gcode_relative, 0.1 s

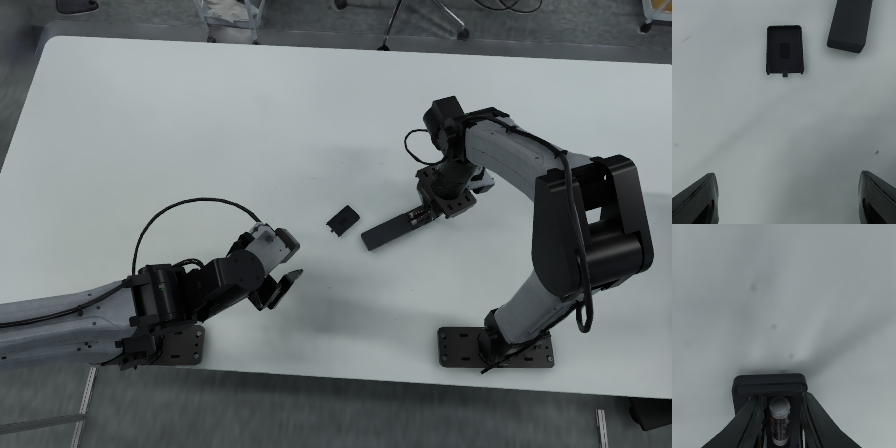R 256 -214 26, -13 8 -99, -87 -49 7, 20. L 140 66 86, 50 -52 -69, -73 -69 -1, 70. Camera -50 -30 817, 33 0 -94, 1 -100 0

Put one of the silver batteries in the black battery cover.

T1 G91 G1 X1.1 Y0.9 Z-1.2 A0.0 B0.0 C0.3 S12.8
T2 G91 G1 X0.0 Y0.0 Z0.0 A0.0 B0.0 C0.0 S70.0
